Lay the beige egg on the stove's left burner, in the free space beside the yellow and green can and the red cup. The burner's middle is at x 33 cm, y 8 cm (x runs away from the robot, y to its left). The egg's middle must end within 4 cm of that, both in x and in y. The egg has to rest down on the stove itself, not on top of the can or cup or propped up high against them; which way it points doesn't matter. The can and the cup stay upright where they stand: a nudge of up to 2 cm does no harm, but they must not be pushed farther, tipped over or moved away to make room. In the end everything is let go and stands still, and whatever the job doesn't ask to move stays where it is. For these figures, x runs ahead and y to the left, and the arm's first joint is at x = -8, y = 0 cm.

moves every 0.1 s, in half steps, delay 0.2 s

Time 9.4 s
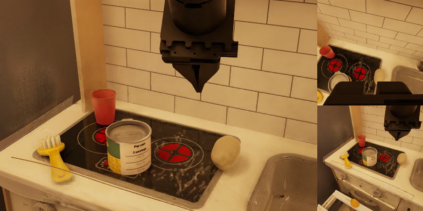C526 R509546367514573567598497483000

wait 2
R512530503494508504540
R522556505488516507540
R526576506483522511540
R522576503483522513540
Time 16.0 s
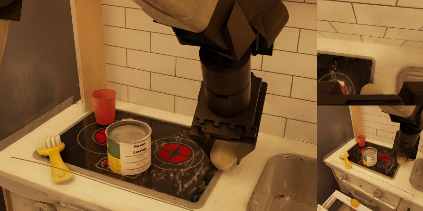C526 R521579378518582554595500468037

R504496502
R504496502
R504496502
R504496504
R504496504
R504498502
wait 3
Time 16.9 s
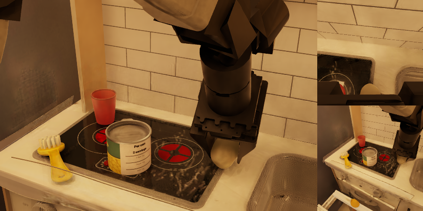C526 R521579378518582554595500468037

R497468490506500496500
R491434479510500493500
R462402474512492493500
R436380472514486493500
R409388476514478495500
R391406483512474497500
R384438497508472500500
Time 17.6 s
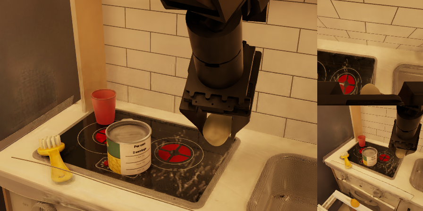C526 R515562374520578559596498470037

R386462503506472502500
R396478504502476504500
R422494495500482504500
R426494503500484504500
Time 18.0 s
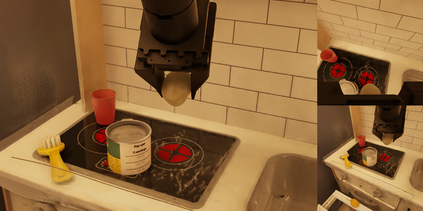C526 R501551375514575564598497483037

R419492509500484504500
R405490516500480504500
R429488510500486502500
R441500516500488500500
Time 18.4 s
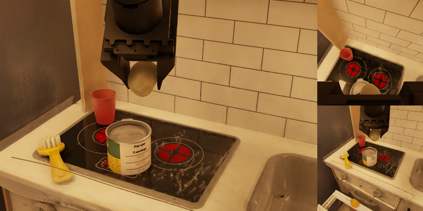C526 R490550379505576565600498494037

R444512529498486500500
R433520544496482500500
R452522537496486502500
R471536540496488500500
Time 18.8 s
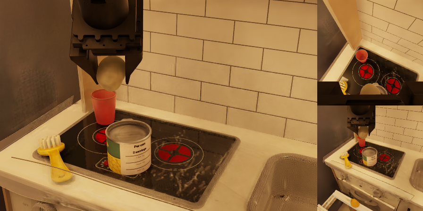C526 R477551384497577564600499505037

R487544545498488498500
R487548545498486498500
R498558538496486500500
R510558535498486498500
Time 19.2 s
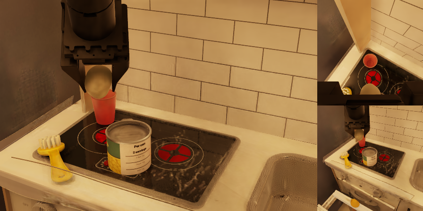C526 R474557390494579561599500511037

R510546527498488498500
R513542519498488500500
R513536519500488500500
R517532521502490500500
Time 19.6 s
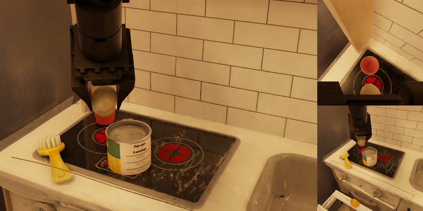C526 R475567394491581558599500516037

R517528517502492500500
R515520513504492500500
R513514513504492500500
R511512511504494500500
